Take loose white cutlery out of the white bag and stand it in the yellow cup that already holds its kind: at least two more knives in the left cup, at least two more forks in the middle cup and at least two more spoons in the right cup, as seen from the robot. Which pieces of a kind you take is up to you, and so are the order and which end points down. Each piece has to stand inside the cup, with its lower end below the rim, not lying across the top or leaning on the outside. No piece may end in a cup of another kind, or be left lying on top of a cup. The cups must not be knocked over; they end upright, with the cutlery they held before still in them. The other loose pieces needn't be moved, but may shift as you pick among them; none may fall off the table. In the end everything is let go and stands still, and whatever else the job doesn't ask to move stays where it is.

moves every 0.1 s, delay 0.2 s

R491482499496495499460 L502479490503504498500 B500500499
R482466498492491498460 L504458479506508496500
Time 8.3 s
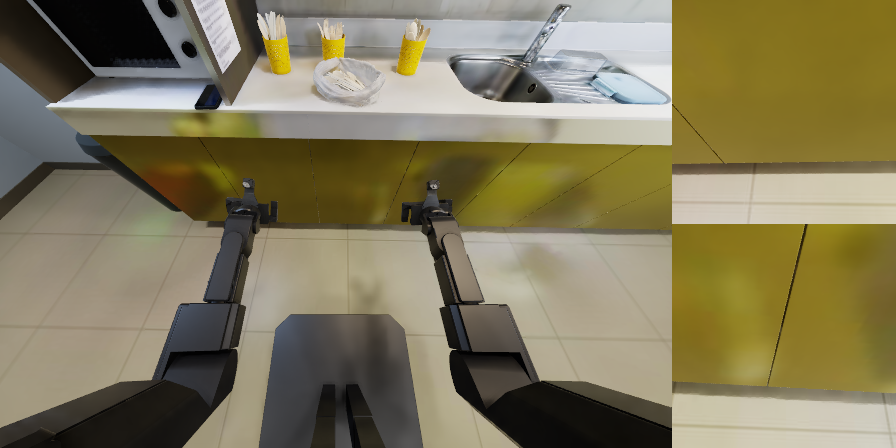C559 R572631348510554584599486498099e578607231 L433630349487554584598519503099e429606231

R479445503495488498460 L500441472509509496500
R478437507497487498460 L496440470509509497500
R479437507497488497468 L500438472510509497500
R478442504496488497483 L501439471510509497500
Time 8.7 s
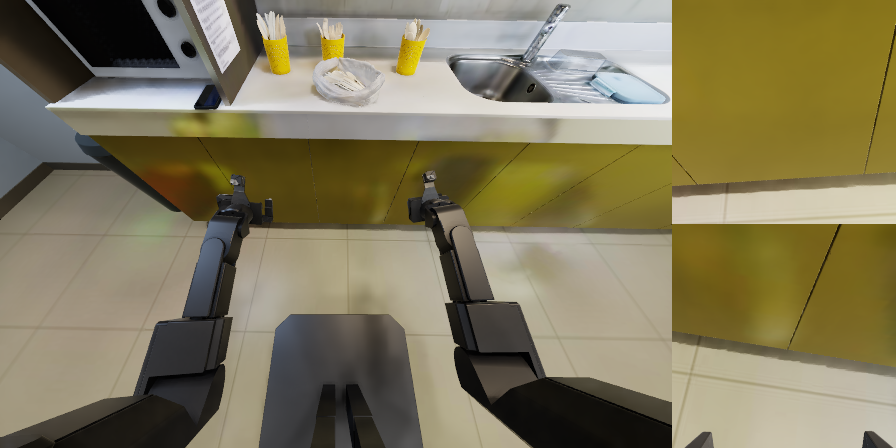C559 R565622345501566575598485512042e581606234 L435616343500548588599511494099e424605224

R477443504496488498500 L501441471509509498500
R478443504496488498500 L501442471509509498500
R478444504496488497500 L502441471509510497500
R478445503496488497500 L502442470509510498500
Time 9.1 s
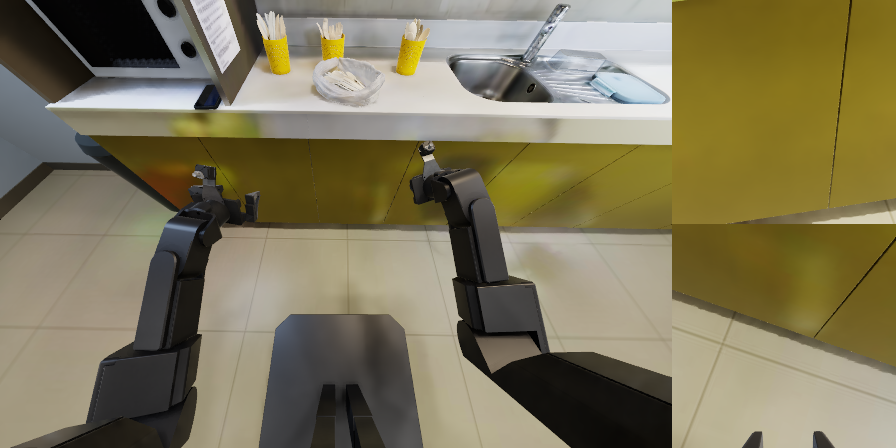C559 R556604345490575566594486530016e584602246 L436594333515537592598505482099e416601215

R478446503495488498500e565438558 L502443470509509499500
R479447503495488498500e591404567 L504444470508509498500
R495452500494487487500 L504444470508510498500
R488451499494487490500 L504444470509510499500
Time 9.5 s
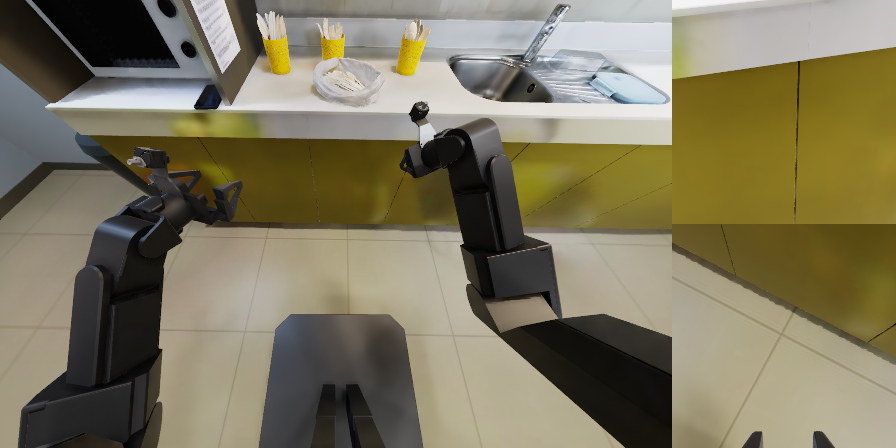C559 R543585345476581554588495547016e592589265 L437573322529525592595500470099e408596210

R471452498494486496500e514414547 L504445470509509499500
R477454498494487495500 L505446470508509498500
R487452502494490494500 L505447470508509499500
R484454503493490496500e495425524 L505447471508509499500
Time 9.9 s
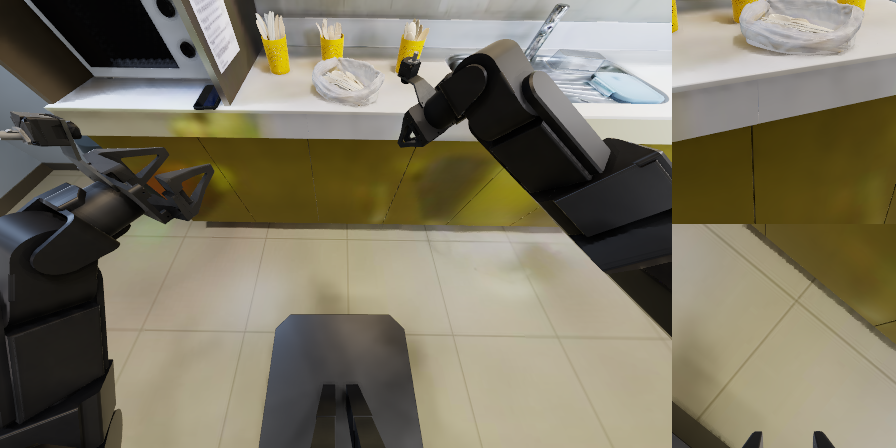C559 R536566343474588539576494564016e612551286 L438551312543511590590497457099e400590207

R485455506493491495500 L505447471508509499500
R486455507493492496500 L505446471509509499500
R490473507495496498500e489457509 L504466482507505501500e491493508
R495490507e493479505 L503485493505501503500e498500507
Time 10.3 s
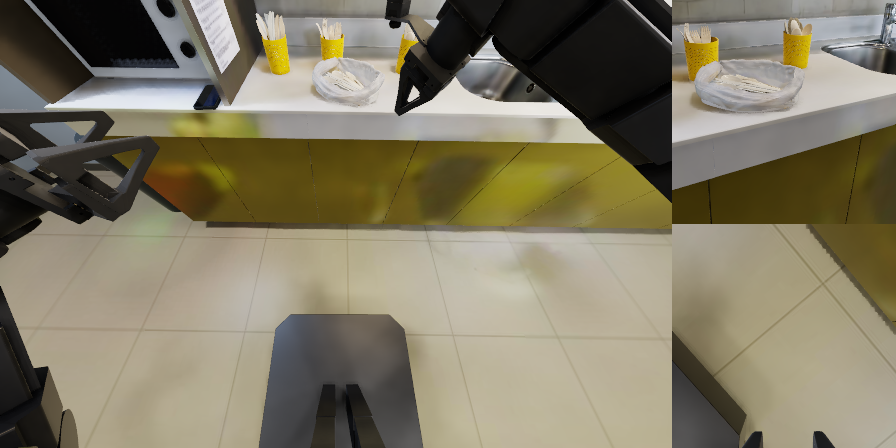C559 R529548342472593524564499576016e611524295 L440530300555500583583495445099e393583207

R501502504 L503497498
R500502502 L504499498
R500501503 L503499498
R500501503 L503499498
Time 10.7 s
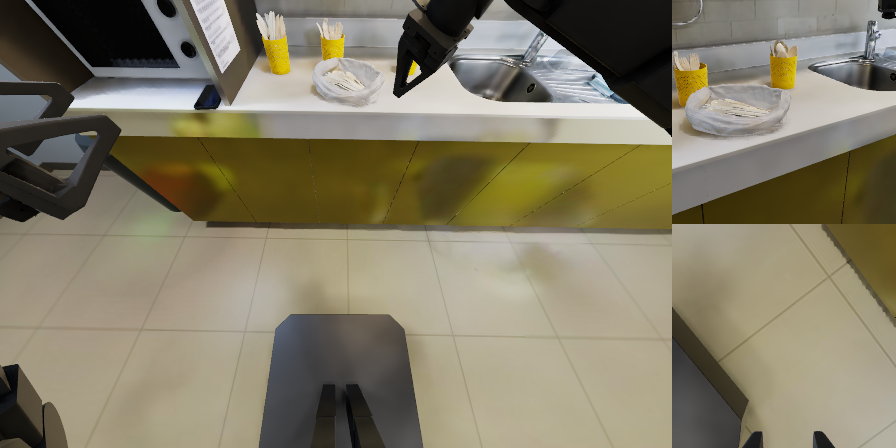C559 R527543343473594522562499578016e609515296 L440524298557497582582499443099e390581208

R500501502 L503498499
L502499499
hold
hold
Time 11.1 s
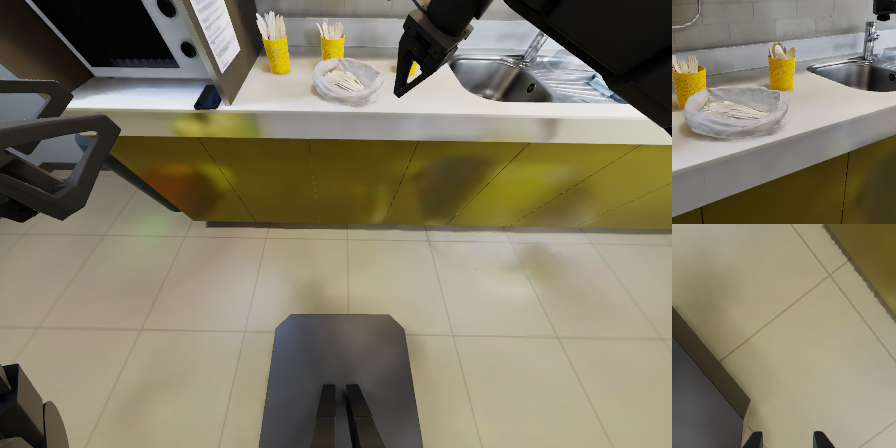C559 R528543343474594521563500578016e609515297 L440524297558496582582500442099e390581209

hold
B505501500
B510502500
B514503499
B518503500
B520504500
B520504500
B521504500
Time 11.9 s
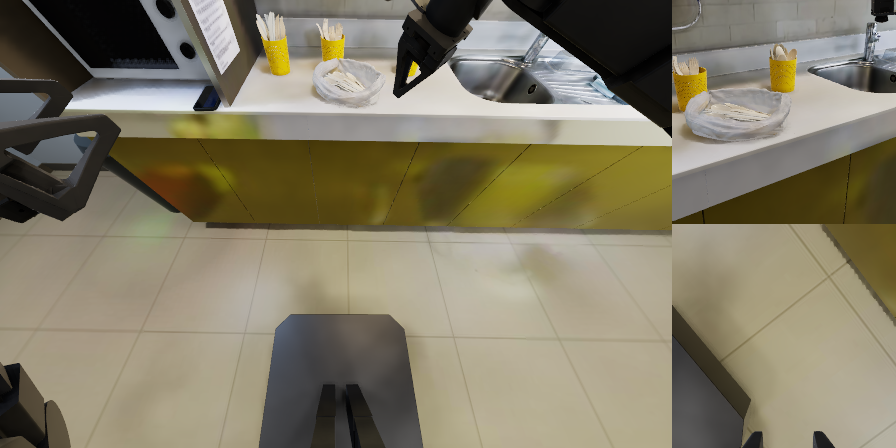C560 R529543344473594521563500578016e610515297 L442524297557496582582500443099e393582208

B521505500
B521505500
B520505500
B520505500
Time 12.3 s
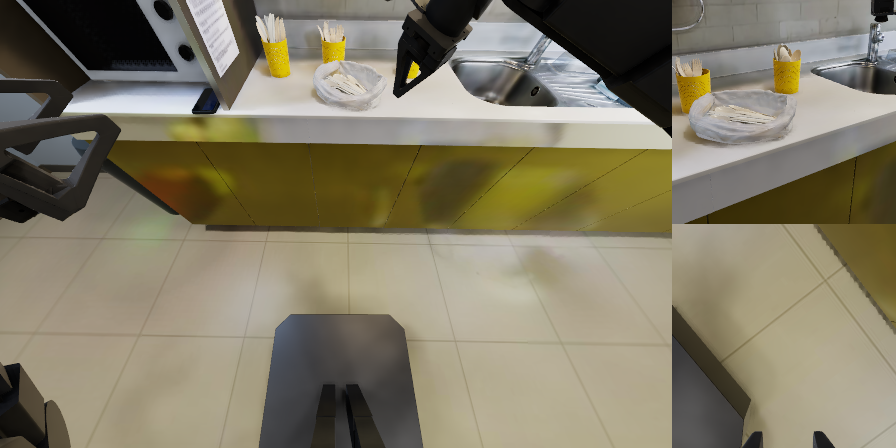C559 R525544343473594521562500578016e607516297 L438525296557496582582500443099e389583207

B520504500
B520504500
B521504500
B521504500
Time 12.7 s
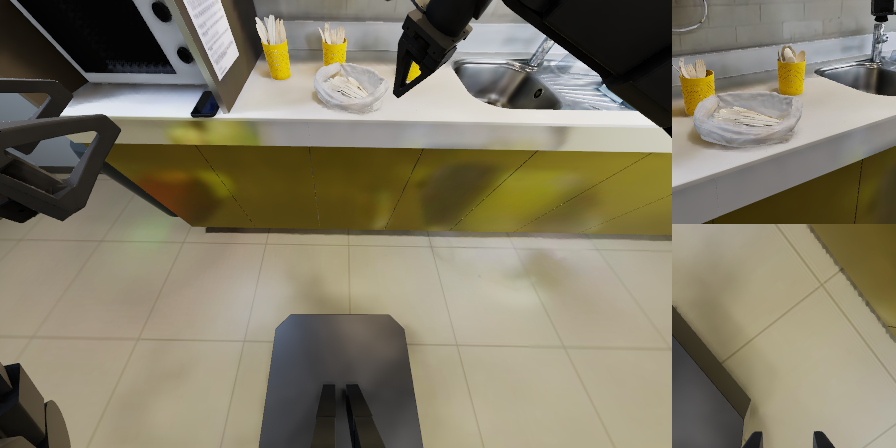C560 R529542345473594521562500578016e611514299 L443523298557496582582500443099e393581208

B521505500
B520505500
B520505500
B520505500
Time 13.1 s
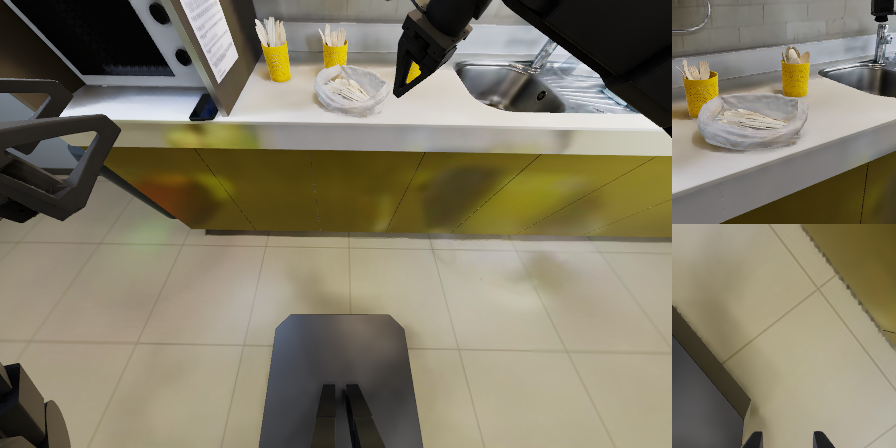C560 R528542344473594521562500578016e610514298 L441523297557496582582500443099e392581208

B520504500
B521504500
B521504500
B521504500
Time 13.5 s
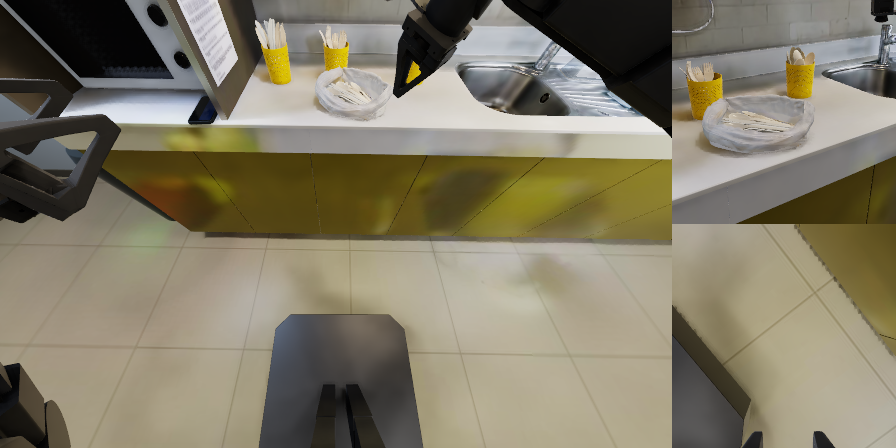C560 R529548342474594521563500577016e610519294 L441528296558496581581500442099e391586207

B520505500
B520505500
B520505500
B520504500
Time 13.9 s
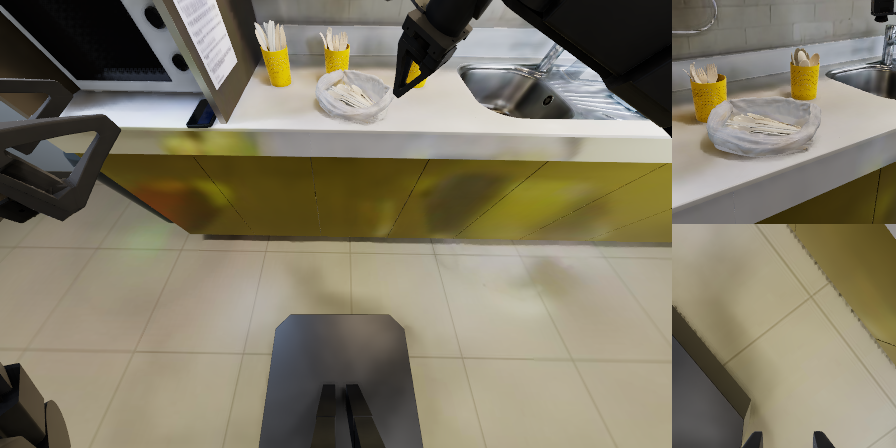C561 R531543340473594521562500578016e612515293 L444524292557496582582500443099e395582203

B521504500
B521504500
B521505500
B520505500
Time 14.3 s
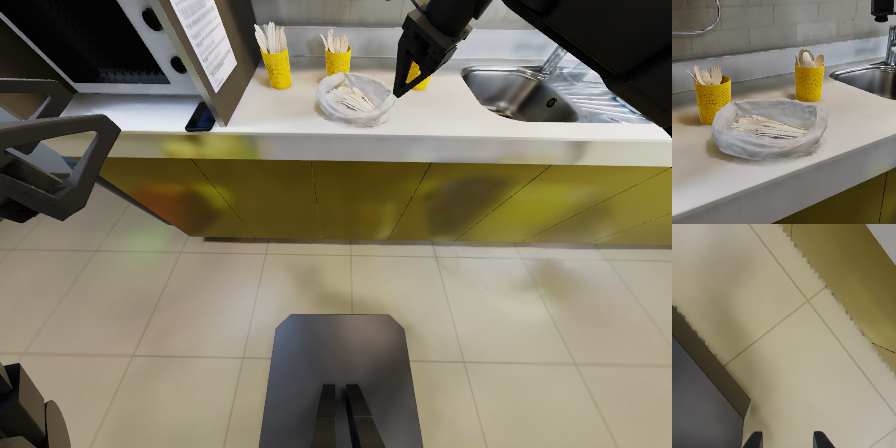C560 R530543345473594521563500578016e611515298 L443524299558496582582500442099e393582210

B520505500
B520505500
B520504500
B521504500
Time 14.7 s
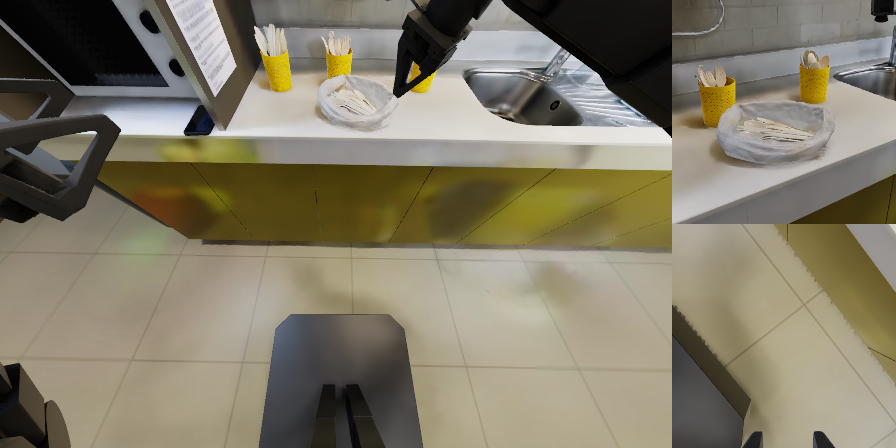C559 R529542344473594521562500578016e611514298 L442523297557496582582500443099e393581208

B521504500
B521504500
B520505500
B520505500
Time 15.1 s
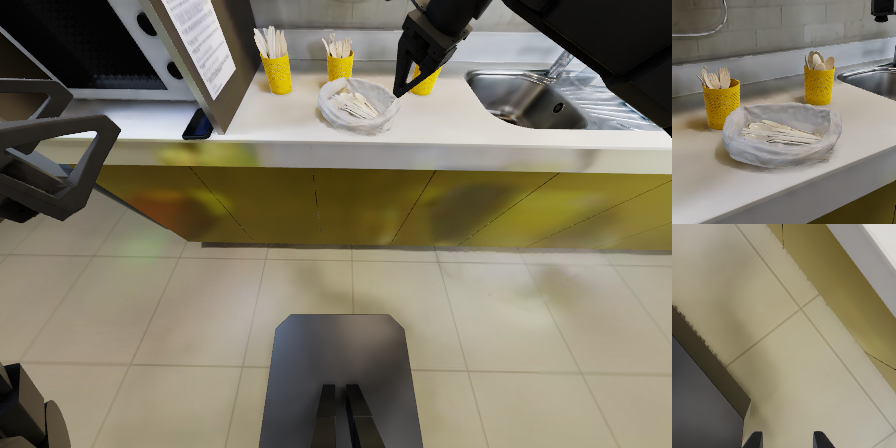C560 R530543343474594521563500577016e610515296 L442524297558496581582500442099e392582208

B520505500
B520505500
B521504500
B521504500
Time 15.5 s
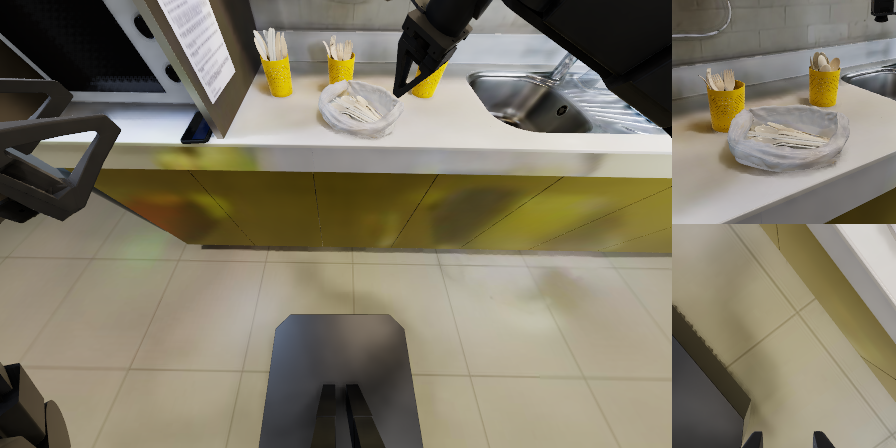C559 R525539341473594521562500578016e607511295 L438520294557496582582500443099e390578204

B521504500
B521504500
B520505500
B520505500
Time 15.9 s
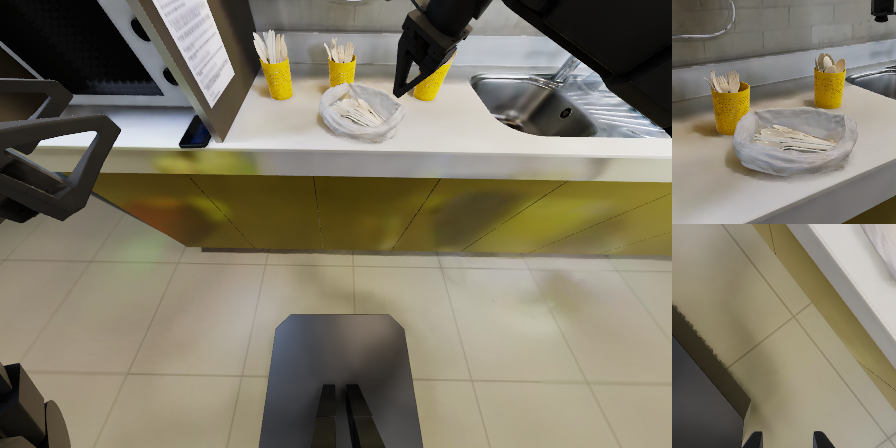C559 R528544346473594521563500578016e609516299 L441525299557496582582500443099e391583210

B520505500
B520504500
B520504500
B520504500
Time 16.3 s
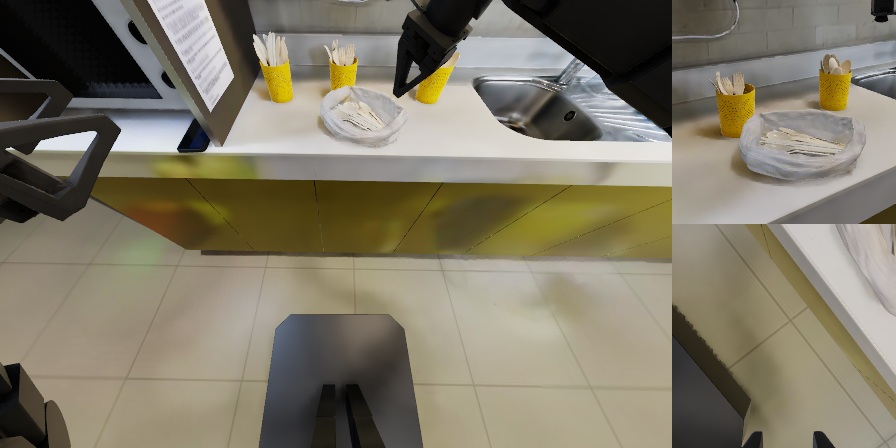C559 R530541343473594521562500578016e612513297 L443522296557496582582500443099e394580207

B521505500
B521505500
B521505500
B521505500
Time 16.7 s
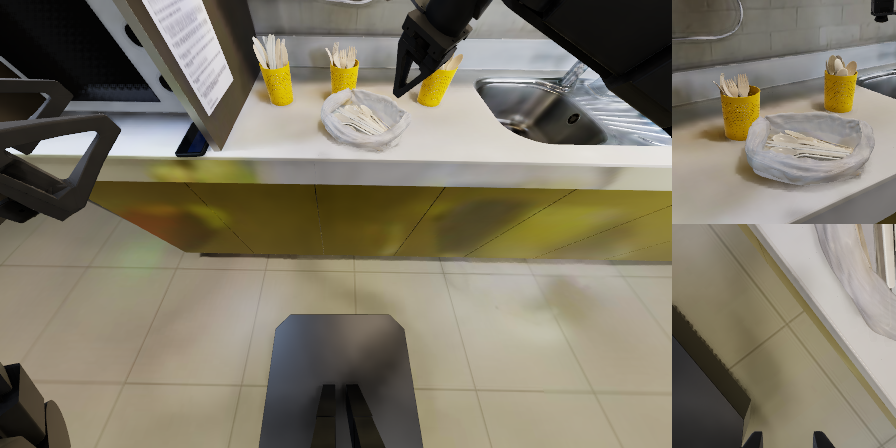C560 R524540342473594521563500578016e605511295 L437521295557496582582500443099e387579206

B520504500
B520504500
B520504500
B520504500
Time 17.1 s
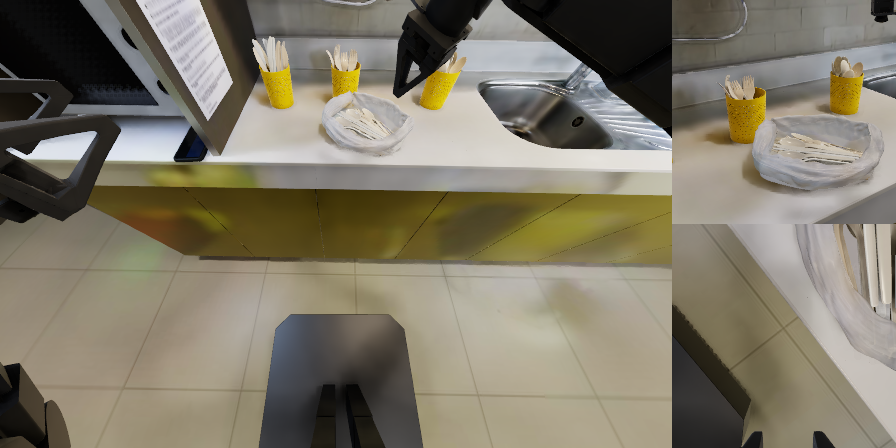C560 R528542343473594521563500578016e609513296 L441523297557496582582500443099e391580208

B520505500
B521505500
B521505500
B521505500
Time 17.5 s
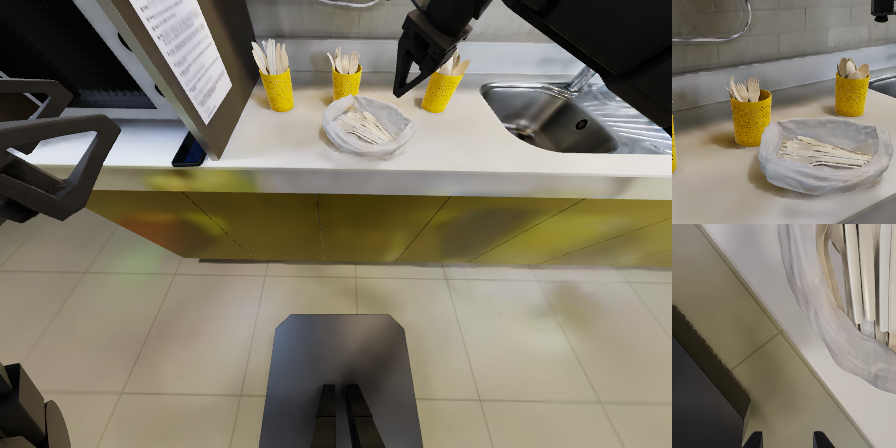C559 R529544345473594521563500578016e610516299 L442525299557496582582500443099e392583210

B521504500
B520504500
B520504500
B520504500
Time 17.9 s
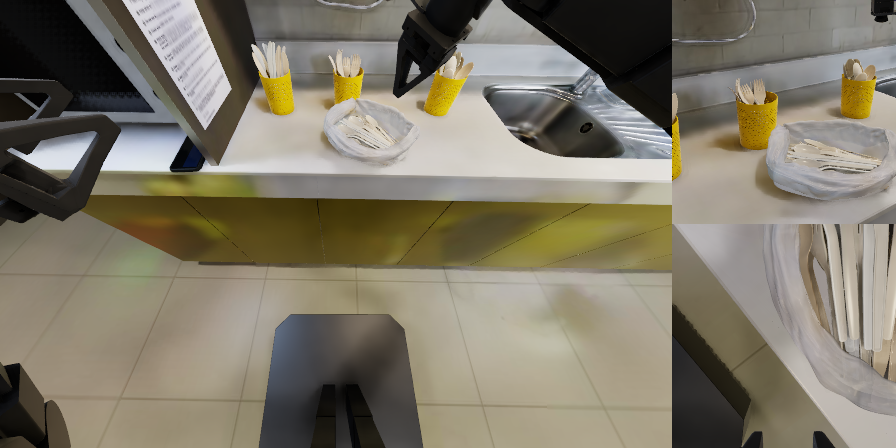C560 R526541345473594521562500578016e607513299 L439522298557496582582500443099e390580209

B520505500
B520505500
B521505500
B521505500
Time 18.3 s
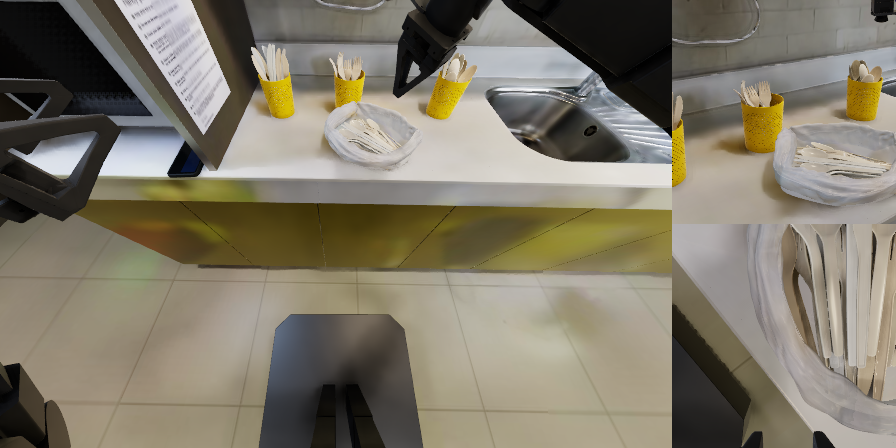C559 R525541341473594521562500578016e606513295 L438522294557496582582500443099e389580205

B521504500
B521504500
B520504500
B520504500
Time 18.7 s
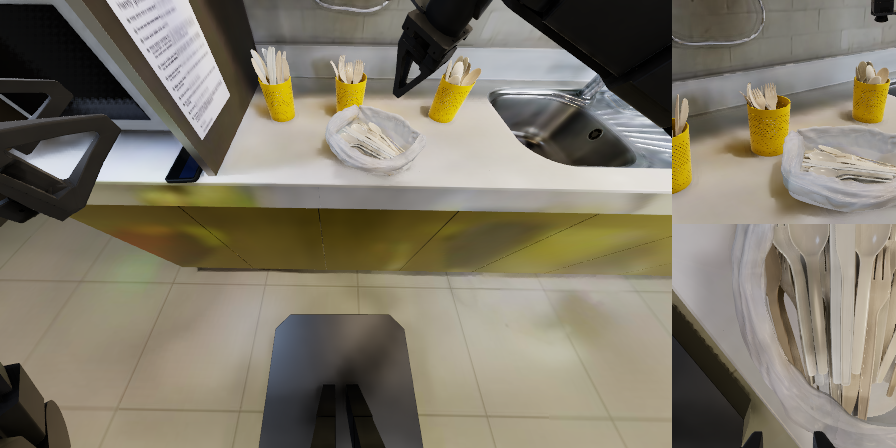C560 R528541345473594521562500578016e609513299 L441522298557496582582500443099e392580208

B520505500
B520505500
B520505500
B521505500
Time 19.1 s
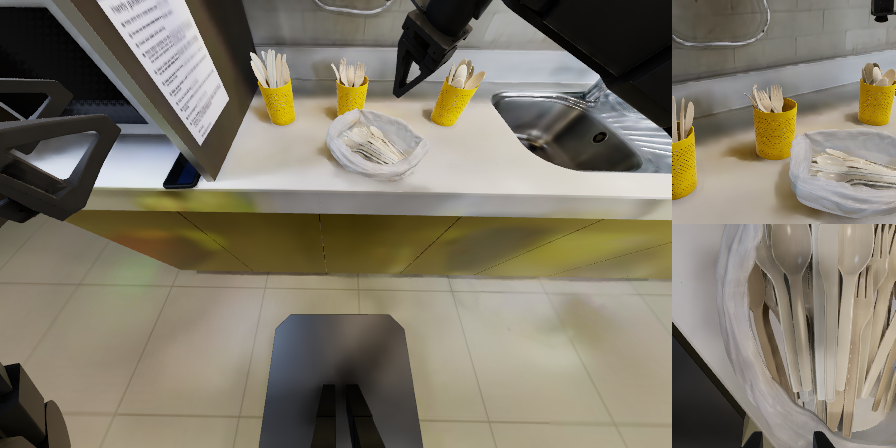C559 R526542344473594521563500578016e607513297 L439522297557496582582500443099e389580208

B521504500
B521504500
B520504500
B520504500
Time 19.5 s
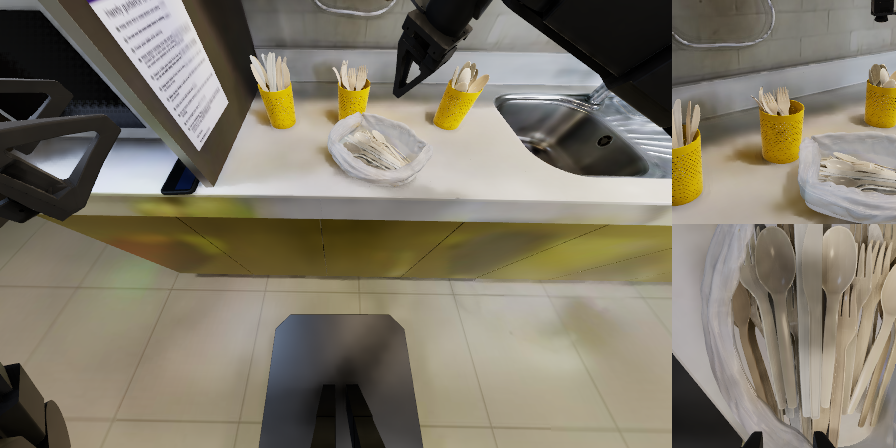C559 R527542345473594521563500578016e609513299 L440523299557496582582500443099e391581209

B520505500
B520505500
B521505500
B521505500
